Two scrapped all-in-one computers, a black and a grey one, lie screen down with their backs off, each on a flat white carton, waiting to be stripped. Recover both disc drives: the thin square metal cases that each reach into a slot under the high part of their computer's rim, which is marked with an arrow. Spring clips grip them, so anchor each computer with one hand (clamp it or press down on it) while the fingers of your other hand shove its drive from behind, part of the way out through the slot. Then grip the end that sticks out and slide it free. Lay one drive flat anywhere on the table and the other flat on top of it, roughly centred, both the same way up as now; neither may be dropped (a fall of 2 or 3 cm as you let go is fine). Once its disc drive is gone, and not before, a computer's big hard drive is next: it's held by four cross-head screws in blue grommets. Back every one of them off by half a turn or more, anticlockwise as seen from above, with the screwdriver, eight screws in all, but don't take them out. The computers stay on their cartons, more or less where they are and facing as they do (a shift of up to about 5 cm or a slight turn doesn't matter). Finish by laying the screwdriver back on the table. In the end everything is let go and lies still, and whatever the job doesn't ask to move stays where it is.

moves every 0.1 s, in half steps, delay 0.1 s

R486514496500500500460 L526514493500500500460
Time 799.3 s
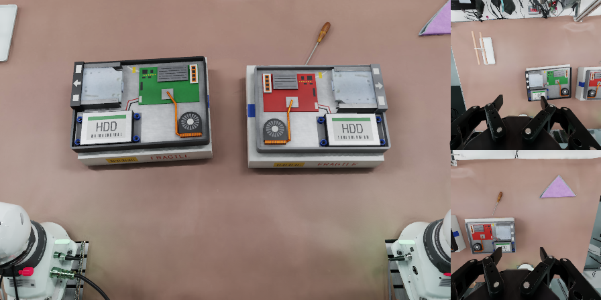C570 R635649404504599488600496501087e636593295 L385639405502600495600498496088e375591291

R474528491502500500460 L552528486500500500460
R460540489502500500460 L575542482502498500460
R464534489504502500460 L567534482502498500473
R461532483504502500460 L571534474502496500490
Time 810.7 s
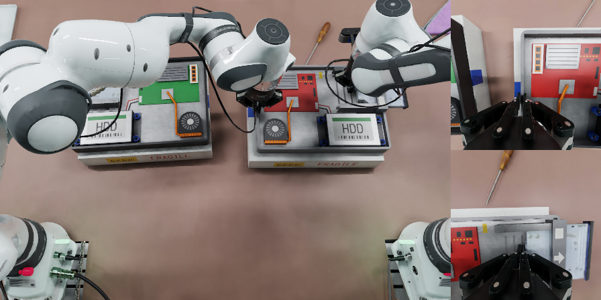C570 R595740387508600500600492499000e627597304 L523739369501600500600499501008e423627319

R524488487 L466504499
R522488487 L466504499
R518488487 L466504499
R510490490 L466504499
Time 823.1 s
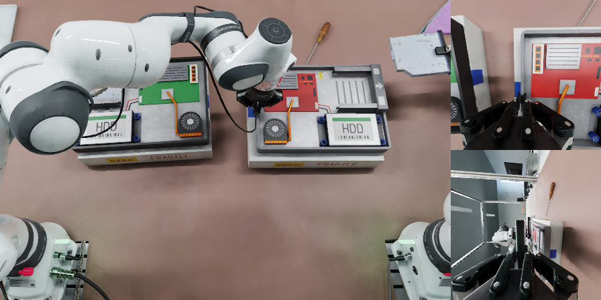C570 R641710400401513496513599503018e669622328 L523739369499600500600501501008e423627319

R437508548494508498490
R438504554496510498490
R426502562496510498490
R440500554496508498490
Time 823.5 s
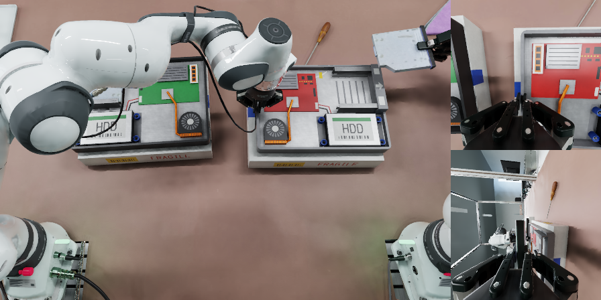C570 R632711404401515497515599502018e664620329 L523739369499600500600501501008e423627319

R432498554496508498490
R430496558496508496490
R420496565496508496490
R436496554496508498490
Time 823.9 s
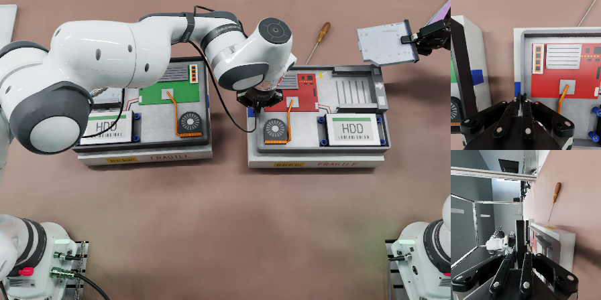C570 R621712410402518496518598502018e660619330 L523739369499600500600501501008e423627319

R432496554496508498490
R430498556496508498490
R422498562496510496490
R438498554496508498490
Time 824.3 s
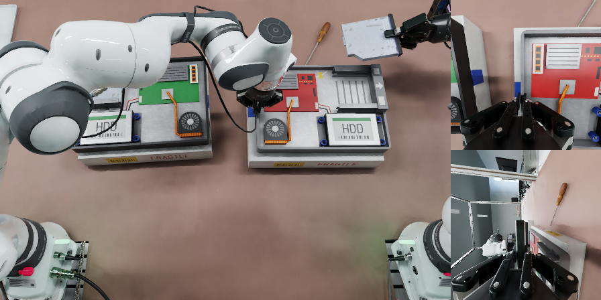C570 R610712414402521496521598502018e655618331 L523739369499600500600501501008e423627319

R432498556496508498490
R430498558496508498490
R420498565496510498490
R436498558496508500490
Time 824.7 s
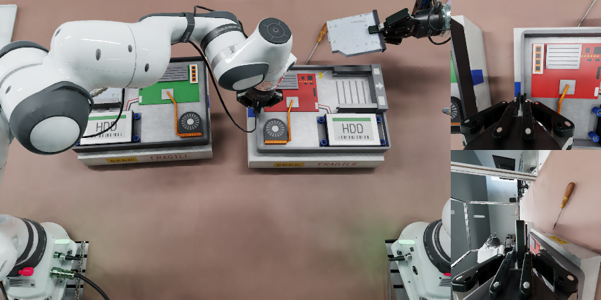C570 R600712418403524496524597502018e651618332 L523739369499600500600501501008e423627319

R430498560498508500490
R428498564498508500490
R418500569496508500490
R434500562496508500490
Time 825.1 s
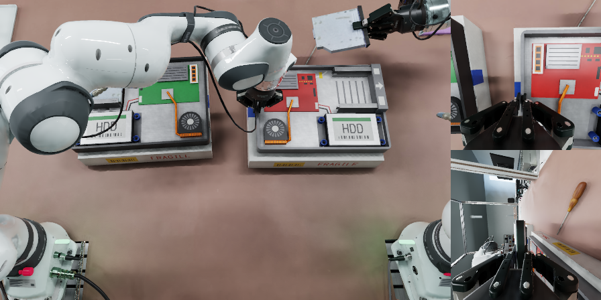C570 R589712422404526497526597502018e647618333 L523739369499600500600501501008e423627319

R428504562496508502490
R424508566496508502490
R414512571496508502490
R430512564496508504490
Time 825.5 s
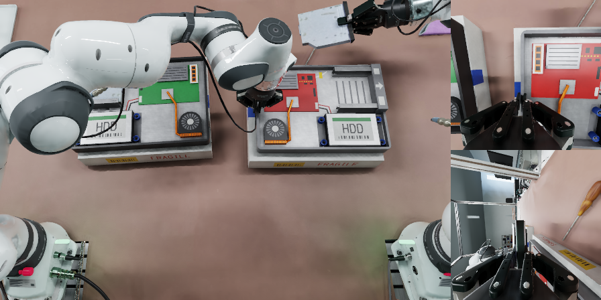C570 R579712425404529497529596503018e643618334 L523739369499600500600501501008e423627319

R424516566496506504490
R420518569494508504490
R410520573494508504490
R426518566494508504490
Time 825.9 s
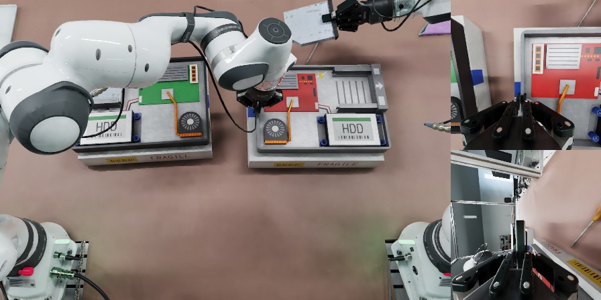C570 R568713429405531497531595503018e639620335 L523739369499600500600501501008e423627319

R422518564496508506490
R418518567496508506490
R408518571494508506490
R424516564494508506490
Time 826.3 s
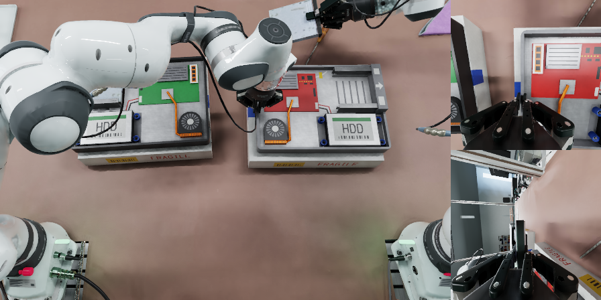C570 R557714432405532496532595503018e634623338 L523739369499600500600501501008e423627319

R420518565494508506490
R416520567494508506490
R406520569494510506490
R422518564494510506490
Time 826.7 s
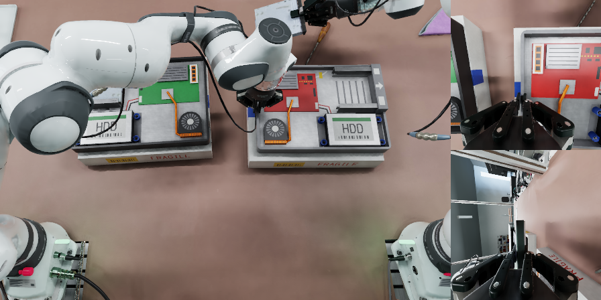C570 R546716435406534496534594503018e630627340 L523739369499600500600501501008e423627319

R418522563496510506490
R414524563496508506490
R406526567494510506490
R426522560494510508490
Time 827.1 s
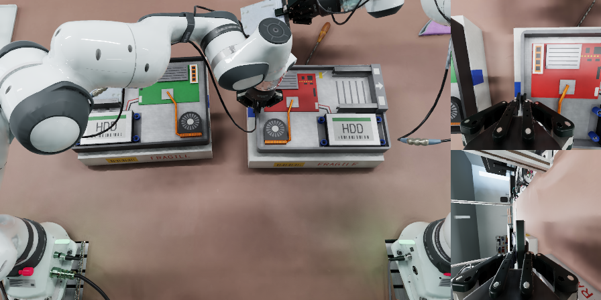C570 R535718438407535496535594504018e625632342 L523739369499600500600501501008e423627319

R424536558494508508490
R426548554494508508490
R424554554494510506490
R422568550494510506490
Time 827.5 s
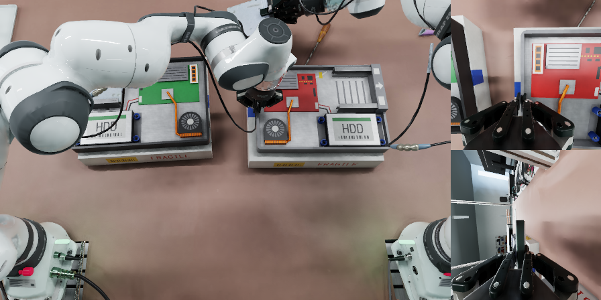C570 R525722441407536496536593504018e620639345 L523739369499600500600501501008e423627319

R421578546494508506490
R433576542494508506490
R439582542494508506490
R445582542494510506490
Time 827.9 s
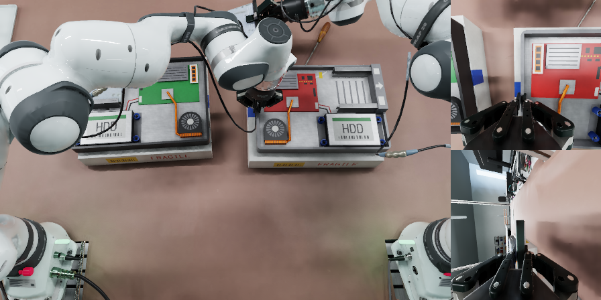C570 R515731442407537496536593504018e614648347 L523739369499600500600501501008e423627319

R451576540494510506490
R461572537496510506490
R473564535496508504490
R483556535496508504490
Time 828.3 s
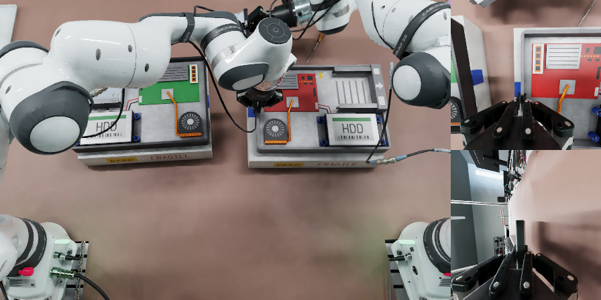C570 R510741442407537496537593503018e611658348 L523739369499600500600501501008e423627319

R489546532494508504490
R493540532494508504490
R495538528494508504490
R495538526496508502490
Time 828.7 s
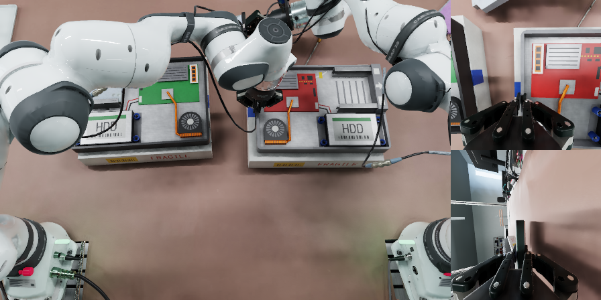C570 R509745444407537497537593503018e610663348 L523739369499600500600501501008e423627319

R495538524496508502490
R495538522496506502490
R495536522494506502490
R495532522494506502490
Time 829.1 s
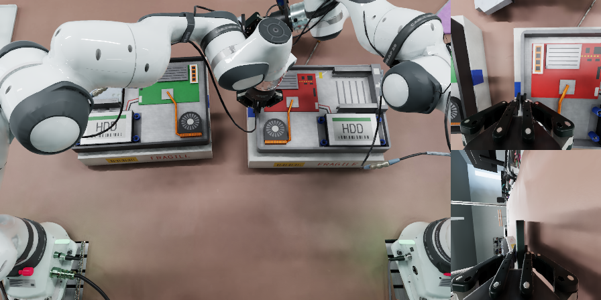C570 R509747444407537497537593503018e610665349 L523739369499600500600501501008e423627319

R497528522494508504490
R497524522494508504490
R499520520494508504490
R497518522496508504490
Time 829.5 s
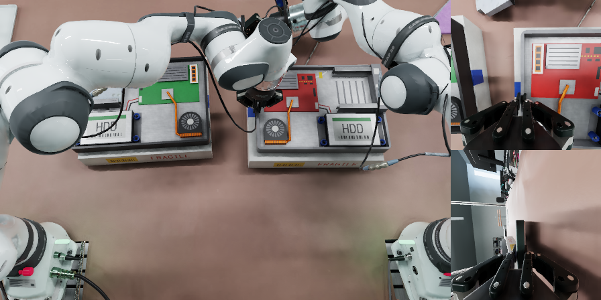C570 R509748444407537497537593503018e609667349 L523739369499600500600501501008e423627319

R497518522496506504490
R497516520496506504490
R499512520498506504490
R500508516
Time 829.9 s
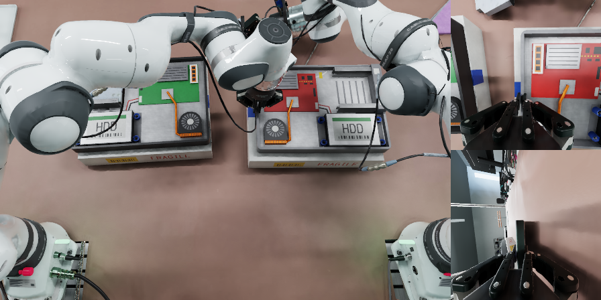C570 R508750445407536498536593500018e609670349 L523739369499600500600501501008e423627319

R502504512
R504500508
R504498506
R504496502
